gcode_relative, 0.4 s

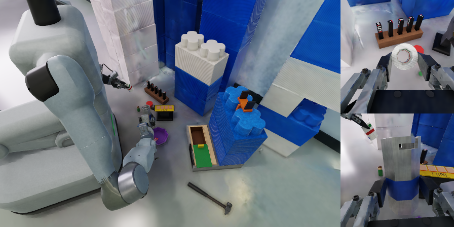R 252 33 160, 24 91 -33, 97 -22 11, 52. L 184 321 189, 80 1 -60, 9 -99 10, 41. Camera 160 -642 1022, 21 58 -79, 94 -35 0

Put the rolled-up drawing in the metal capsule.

T1 G91 G1 X0.0 Y0.0 Z0.0 A0.0 B0.0 C0.0 S11.6
T2 G91 G1 X-54.2 Y-33.8 Z39.1 A-2.9 B-10.3 C-8.2 S29.5
